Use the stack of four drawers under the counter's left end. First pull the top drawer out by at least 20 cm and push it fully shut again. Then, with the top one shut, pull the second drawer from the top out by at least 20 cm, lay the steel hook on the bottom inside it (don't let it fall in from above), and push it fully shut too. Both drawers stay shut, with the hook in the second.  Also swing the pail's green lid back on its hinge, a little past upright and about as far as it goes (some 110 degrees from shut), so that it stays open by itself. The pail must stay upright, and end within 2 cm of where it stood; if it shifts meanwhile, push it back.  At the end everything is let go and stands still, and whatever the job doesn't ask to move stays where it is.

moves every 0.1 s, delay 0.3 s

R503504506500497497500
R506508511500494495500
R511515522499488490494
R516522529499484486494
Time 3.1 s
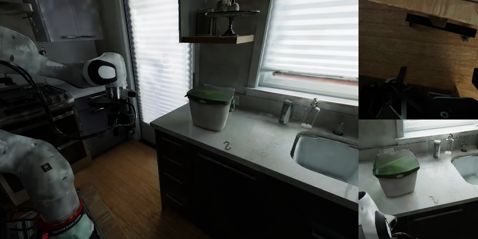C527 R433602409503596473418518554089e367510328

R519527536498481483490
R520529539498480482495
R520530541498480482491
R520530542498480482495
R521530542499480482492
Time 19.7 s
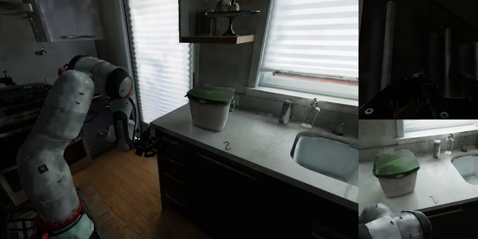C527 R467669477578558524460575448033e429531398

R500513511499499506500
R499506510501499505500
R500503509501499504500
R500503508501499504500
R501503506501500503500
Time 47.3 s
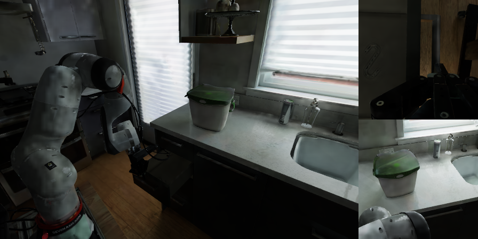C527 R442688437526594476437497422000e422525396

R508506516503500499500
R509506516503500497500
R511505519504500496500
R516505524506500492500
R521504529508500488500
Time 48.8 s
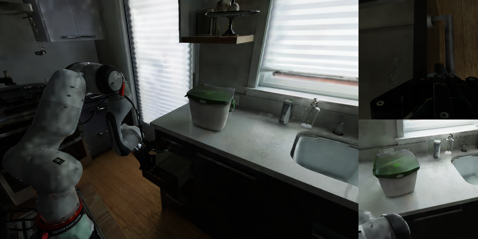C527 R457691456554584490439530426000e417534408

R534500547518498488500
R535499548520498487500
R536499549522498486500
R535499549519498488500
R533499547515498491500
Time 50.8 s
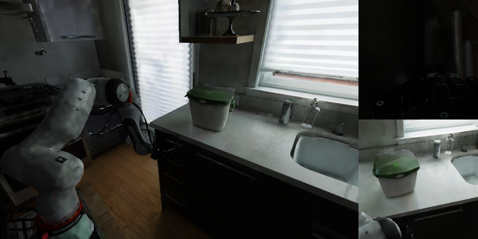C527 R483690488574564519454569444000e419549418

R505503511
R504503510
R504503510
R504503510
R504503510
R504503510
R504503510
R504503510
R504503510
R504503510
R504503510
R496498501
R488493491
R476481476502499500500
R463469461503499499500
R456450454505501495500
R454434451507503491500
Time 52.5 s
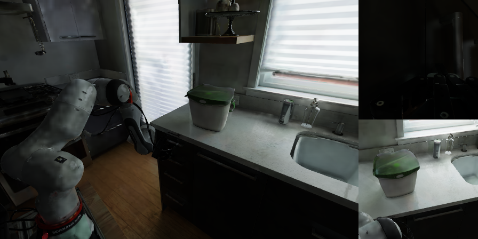C527 R484689489574564519455569444000e418548417

R458420460508504489500
R462414467509505488500
R474416479511509489514
R484421489513513489505
R494428502515517489509
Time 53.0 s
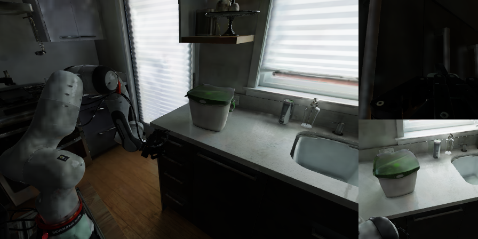C527 R472673480580557520459575448000e410535411

R500434511516519489500
R505437523516519490511
R509438534517519490506
R513439540517519489511
R515440544517519489506
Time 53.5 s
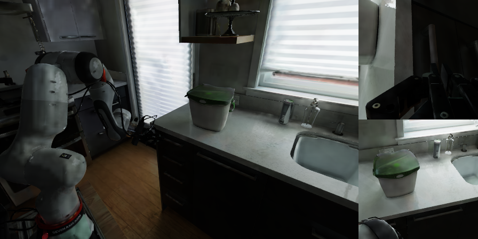C527 R469645481590542511464587467012e402523402

R515444546516520489511
R515447549515520489506
R515448551514520489511
R515449552514520489506
R517449551514520488511
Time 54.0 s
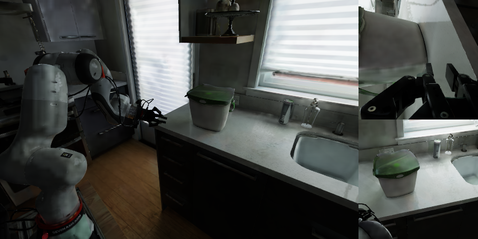C527 R475618494596529495471596495027e400525404

R519449550514521488505
R529453538511517490506
R537456528508513492500
R540465514505508495500
R540472503503505497500
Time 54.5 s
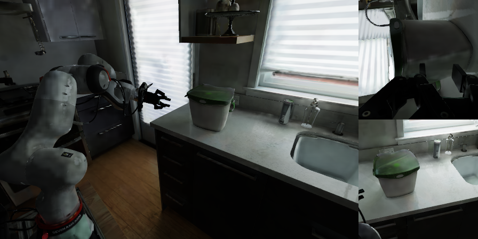C527 R482596510595519476485597518041e401537415

R527483499501503498500
R514492501
R503498505
R498501506
R498501506
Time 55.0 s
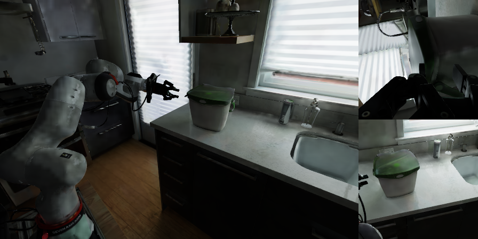C527 R496584512593517468491597524043e405546420

R499500506
R499499505
R500499503
R501499502
hold
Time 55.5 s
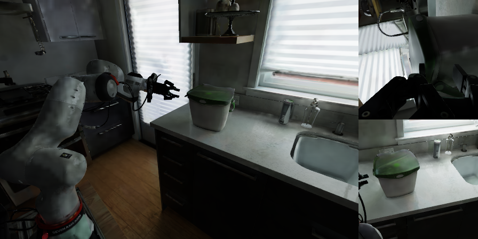C527 R496584513593517468491597524043e405547421

hold
hold
hold
hold
R507501499499499496500
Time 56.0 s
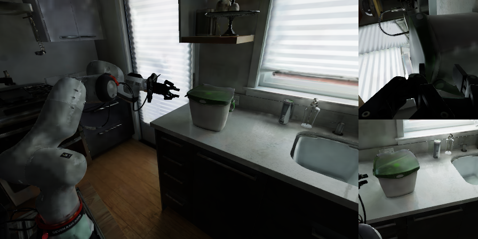C527 R496584513594515468492597524043e405548421

R515502497497498491500
R522503496496498487500
R526505494496497485500
R525505493498497488500
R523504493500498492500
R518501493502498496500
R515499494502498498500
R513499494502498498500
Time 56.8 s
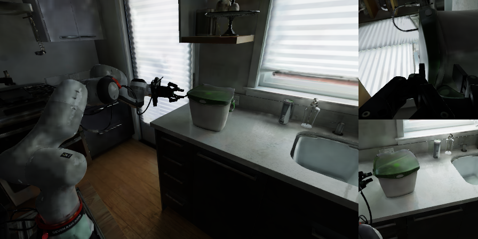C527 R504585512595502469504598518043e406551423

R512500494502498499500
R509501495502498499500
R506501496502498499500
R503500496502498499460
R502500497502498499460
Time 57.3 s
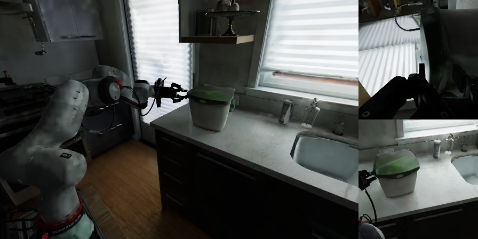C527 R509585511595500469505598518043e408552423

R502500496502499499460
R502498495503499498469
R502498494503499498469
R502498494502500499470
R501499495
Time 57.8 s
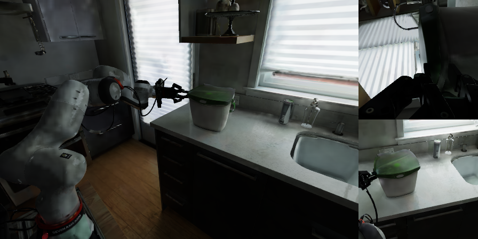C527 R510585511595501470505598518031e408552422

R500499496
R499499498
hold
R498495500498500502490
R498491501496500503490
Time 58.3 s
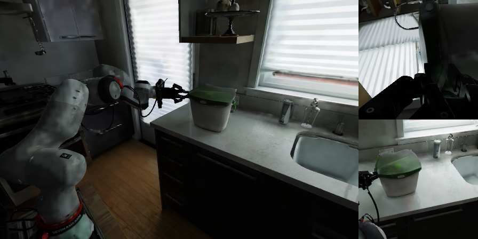C527 R511585510596500470506598520030e408550422

R497486502493500505490
R496480502490500506490
R495475502488500508490
R494472502486500508490
R496476502488501507490
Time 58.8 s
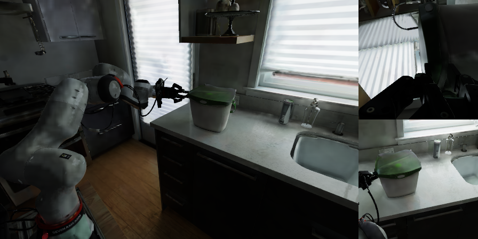C527 R510584510596502471504598519029e408549421

R497482502491501504490
R499486502494501502490
R500489502495501501490
R500490502495501501490
R500490502495501501490
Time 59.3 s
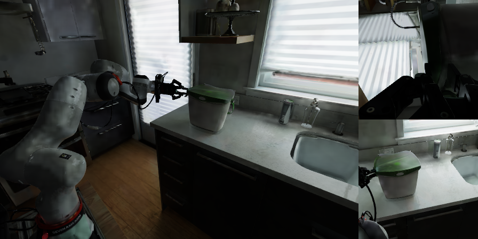C527 R509580510595506471497599510029e408546419

R500490502495501501490
R500491501497501501490
R500493501
R500495500
R500497500
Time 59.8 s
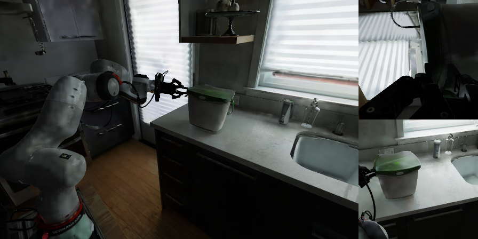C527 R509579510595506471496600507029e408546419

hold
hold
hold
R498501501
R499501501
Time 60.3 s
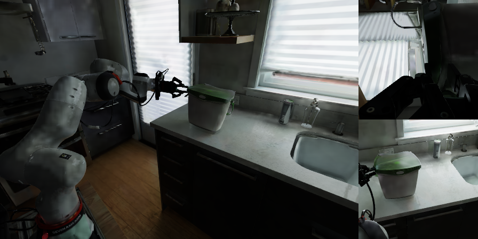C527 R509577510595507470495600506029e408546419

hold
hold
hold
hold
hold
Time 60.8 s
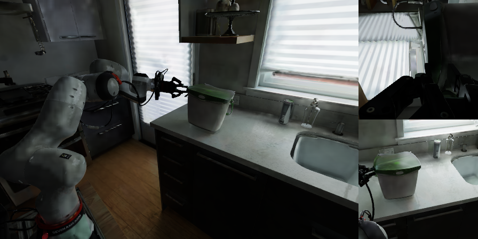C527 R509577510595506470496600506029e408546420

hold
R501505501502500498490
R501509501504500497490
R500514502506500495490
R499518503508499494490
R499519504509499494490
R500520505508498495490
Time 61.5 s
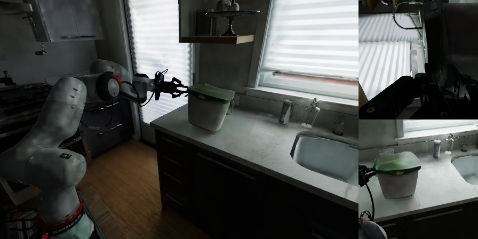C527 R509577510595505469497600507029e408547420

R500519504508498496490
R501519504507498497490
R501518503506498498490
R502518503506499498475
R503518501505499499483
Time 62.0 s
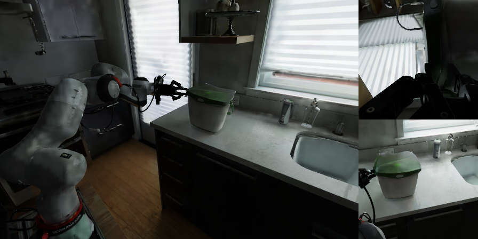C527 R508581511595500469504599514027e407549422

R502517501504499500484
R502515501503499501484
R501514501503499501490
R501514501503499501521
R501514501503499501521
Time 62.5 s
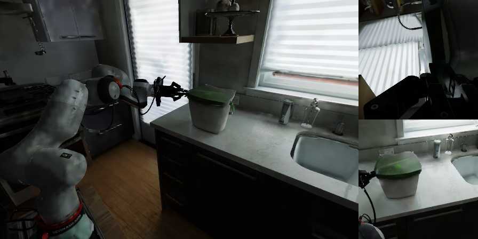C527 R508582511595498470507598517017e407551422

R501514501503499501521
R501512500502499502513
R501509500
R501507501
R501505501
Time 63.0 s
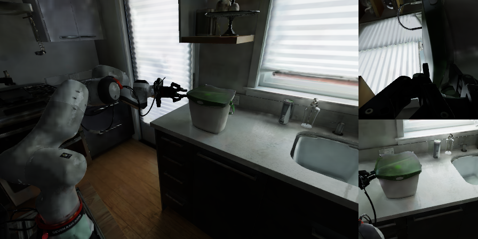C527 R508583511595498470508598520036e407552423

R500504501
R500502500
hold
hold
hold
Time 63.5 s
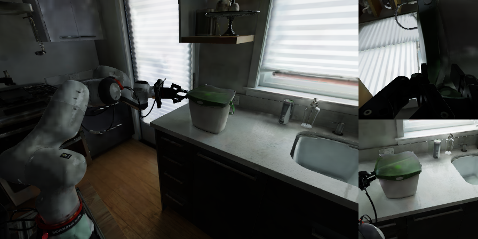C527 R509585512595499470507598520038e408552423

R493499500
R489499502
R488498501
R487497501499503500500
R487495500499505500500
R487494499499507500500
R490495499498507499500
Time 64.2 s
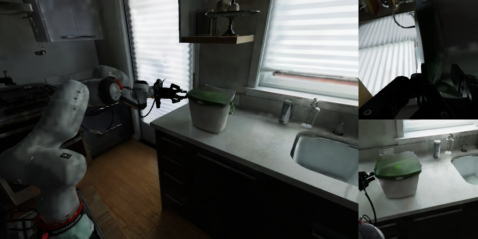C527 R507586513596501471506598521038e407552423

R490497501498508499491
R489499501497509499491
R489499502497510499493
R490500502497508500500
R492501502498506500500
